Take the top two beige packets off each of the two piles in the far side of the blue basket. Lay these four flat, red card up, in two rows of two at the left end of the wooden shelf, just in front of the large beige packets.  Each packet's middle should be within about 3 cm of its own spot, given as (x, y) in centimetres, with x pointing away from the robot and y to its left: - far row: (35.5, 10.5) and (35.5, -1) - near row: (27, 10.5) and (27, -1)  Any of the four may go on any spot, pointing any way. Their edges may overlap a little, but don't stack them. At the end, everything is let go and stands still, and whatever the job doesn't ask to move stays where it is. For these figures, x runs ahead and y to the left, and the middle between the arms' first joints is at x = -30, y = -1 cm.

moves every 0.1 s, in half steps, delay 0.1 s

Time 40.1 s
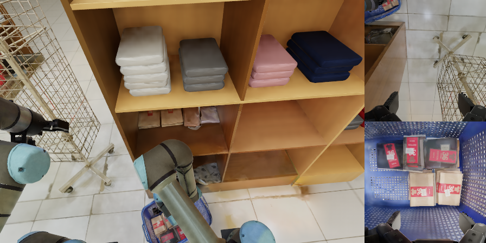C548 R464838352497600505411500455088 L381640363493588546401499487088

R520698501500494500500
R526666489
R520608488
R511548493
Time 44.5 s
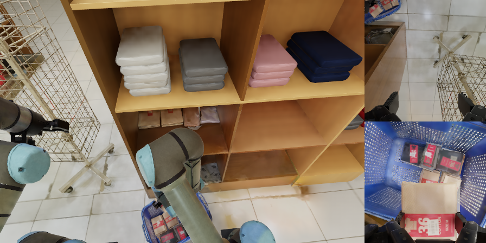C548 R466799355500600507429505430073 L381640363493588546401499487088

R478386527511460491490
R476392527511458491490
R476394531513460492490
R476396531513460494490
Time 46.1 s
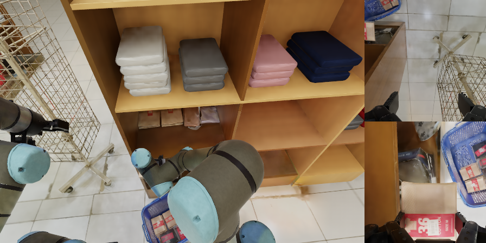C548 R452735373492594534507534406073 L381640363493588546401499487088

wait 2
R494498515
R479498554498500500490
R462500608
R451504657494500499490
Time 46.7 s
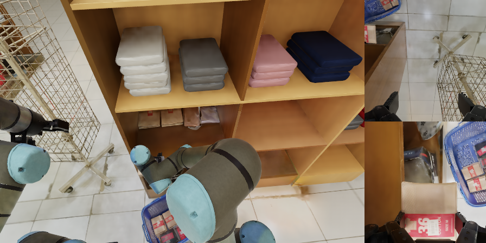C548 R449734379492594534507534406073 L381640363493588546401499487088

R453508689494500499490
R463512707492500499490
R477516703
R490518682494500499490
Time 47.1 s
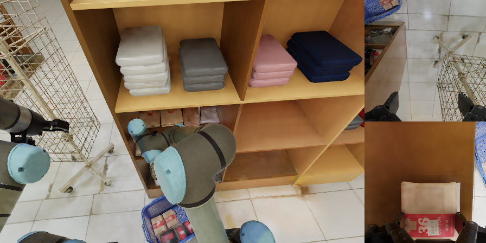C548 R441736418492595530508530405073 L381640363493588546401499487088

R499518645
R502514595
R503508541
R501506508
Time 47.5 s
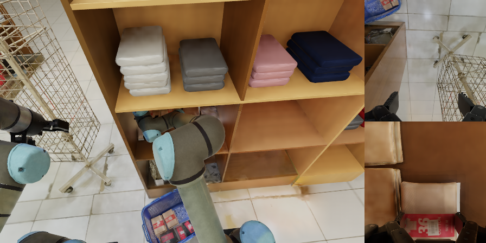C548 R441738437493596528508529405073 L381640363493588546401499487088

R500504500
hold
hold
R500504500
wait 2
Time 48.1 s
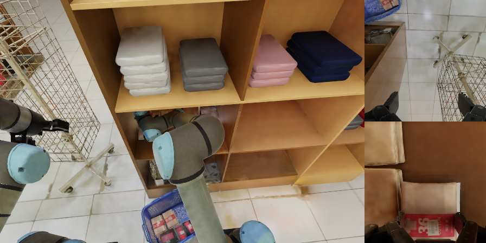C548 R441738438493596528508529405073 L381640363493588546401499487088

hold
hold
R500500500500500500515
R500498500500500500515
R500498500500500500515
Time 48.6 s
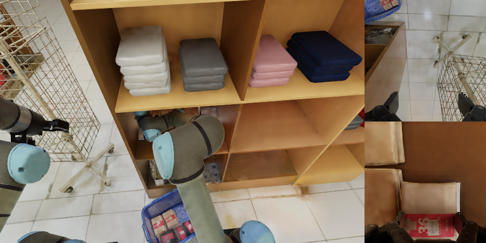C548 R441738438493596528508529405076 L381640363493588546401499487088

R500496500500500500509
R500496500
hold
R500496500
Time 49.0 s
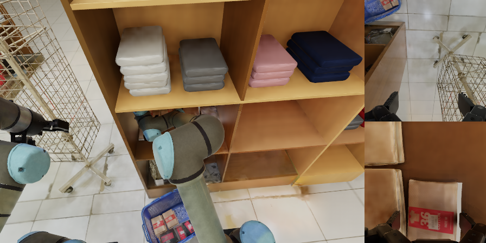C548 R441738438493596528508529404088 L381640363493588546401499487088

R500496500
hold
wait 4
R502500488
R506498456500506500500
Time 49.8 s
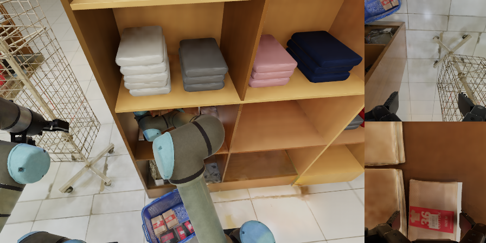C548 R441738437493596528508529404088 L381640363493588546401499487088

R512494413498512500500
R521492368498516500500
R534492335498518500500
R547496313500522500500
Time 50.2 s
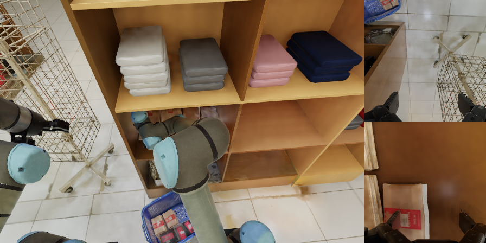C548 R445737416495596527500527404088 L381640363493588546401499487088

R560498302500524500500
R570502304502524500500
R577506316502520500500
R573508342502518500500
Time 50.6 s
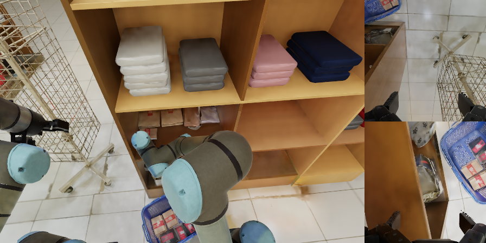C548 R455737385499596528487528405088 L381640363493588546401499487088

R562508379500514500500
R540506423500510500500
R519504466
R503500492
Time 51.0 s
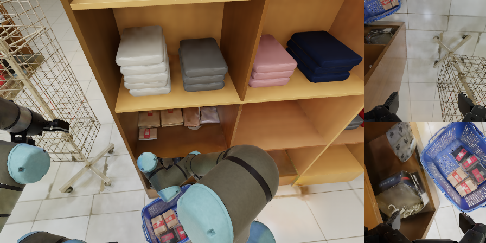C548 R465738365501596528479528406088 L381640363493588546401499487088

hold
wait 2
R498508500500502500500
R492530501497510504500
R486564500495520505500
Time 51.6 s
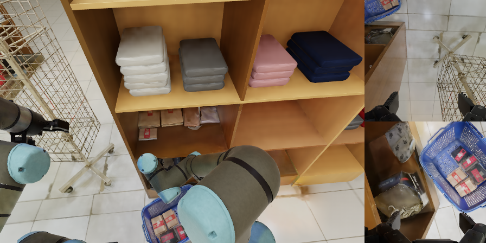C548 R465739364501596528478528407088 L381640363493588546401499487088

R480598497491530509500
R479626491489538511500
R480648483486544514500
R485664474486550514500
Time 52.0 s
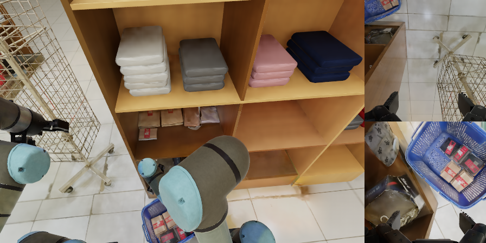C548 R461760363500598522455520413088 L381640363493588546401499487088

R493672463484554512500
R500676452485556510500
R510670443483554510500
R517660436485550508500
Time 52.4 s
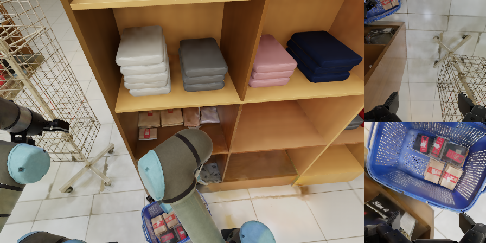C548 R461787357499599514430509429088 L381640363493588546401499487088

R523640436485546506500
R522618440490538503500
R520588452490530503500
R514556468494518501500
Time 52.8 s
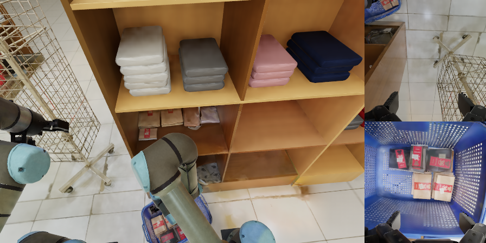C548 R464811346498600507413502450088 L381640363493588546401499487088

R508524485496508501500
R503508494
hold
hold
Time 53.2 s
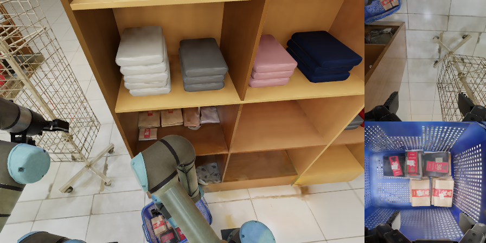C548 R466816343498600504411500455088 L381640363493588546401499487088

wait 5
R497512506
R492548517
R486598532
R487646541500496500500
R493678541
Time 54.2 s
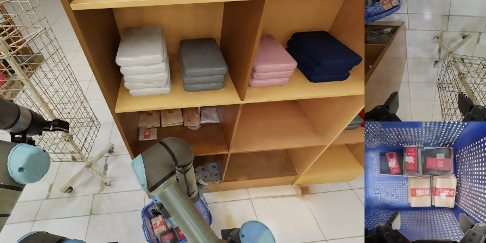C548 R464831348498600504411500455088 L381640363493588546401499487088

R504696531500494500500
R514698516
R522682503
R523646495500498500500
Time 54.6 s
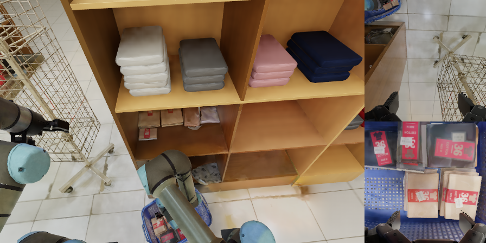C548 R466866352498600504412500453088 L381640363493588546401499487088

R519592494
R509540495
R502510500
hold
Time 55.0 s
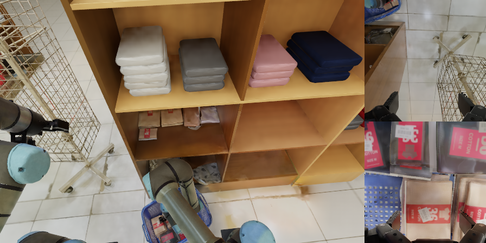C548 R468878351498600504412500452088 L381640363493588546401499487088

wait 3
R500510500
R502518500
R502524500
R502520500
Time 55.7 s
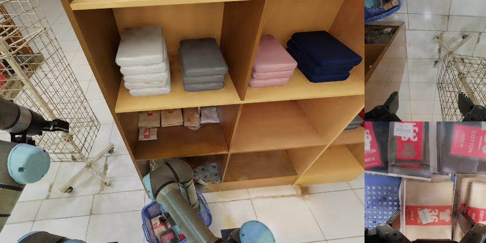C548 R468880351497600504412500452088 L381640363493588546401499487088

R500516500
R500512500
R500508500
R500504500
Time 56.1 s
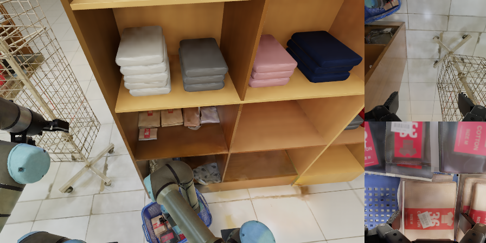C548 R468883351497600504412500452088 L381640363493588546401499487088

R500502500500500500460
R500500500500500500460
R500500500500500500460
R500500500500500500460
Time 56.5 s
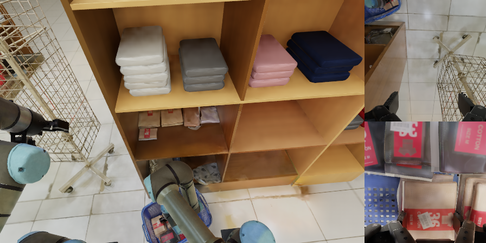C548 R468883351497600504412500452068 L381640363493588546401499487088

R502500500500500500460
R502500500500500500460
R500500500500500500460
hold
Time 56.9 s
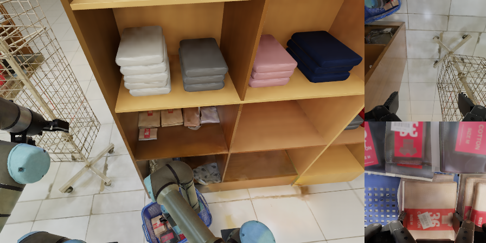C548 R468883351497600504412500452067 L381640363493588546401499487088

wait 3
R500476500
R500450502
R497410504500498500490
R495388507502496500490
R497372506502492500490
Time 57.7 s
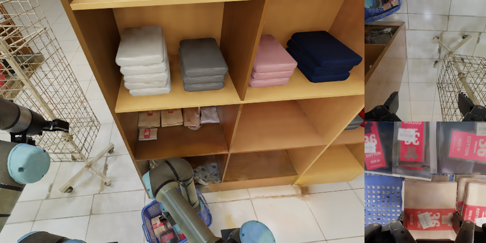C548 R469873351498600504413500451067 L381640363493588546401499487088

R497370504502492500490
R497370504500492500490
R497370504500492500490
R497370504500492500490
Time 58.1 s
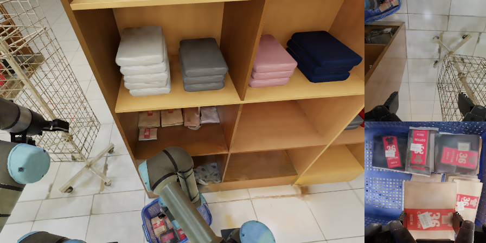C548 R468847351498600504415500447067 L381640363493588546401499487088

R499370504502492500490
R499370504502490500490
R501370506502488500490
R503370510502484498490
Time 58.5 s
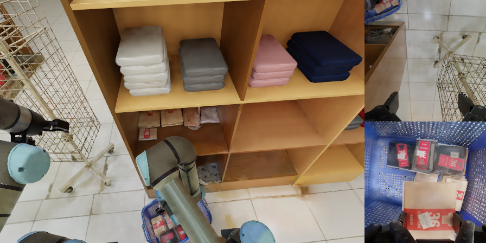C548 R468827351497600504418500442067 L381640363493588546401499487088

R506370515503480496490
R509372521505474495490
R513374526507470495490
R516376532509466493490
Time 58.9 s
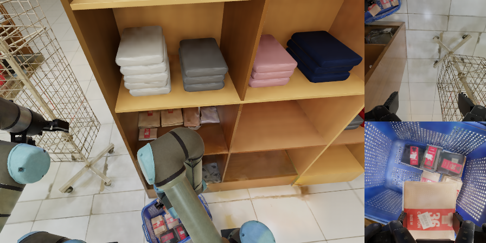C548 R470801354499600506429504430067 L381640363493588546401499487088

R518380535509462493490
R517386537511460491490
R519390537511458493490
R519392539513458494490
